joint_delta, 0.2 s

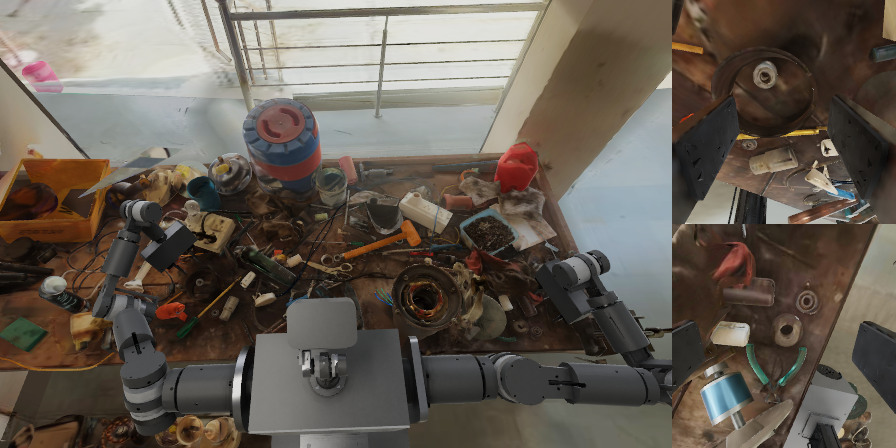R joints 15 -4 -3 -113 -92 -103 -89, 230 -656 168, 0 -10 -99, -96 -28 3, 86. L joints -140 -53 125 -71 -66 107 -67, 440 494 111, -13 -23 -97, 75 -66 5, 52. Camera -109 -31 1226, 53 1 -85, -3 -100 -3

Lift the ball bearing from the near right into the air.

R490495497503498514503500 L500500500500500500500499
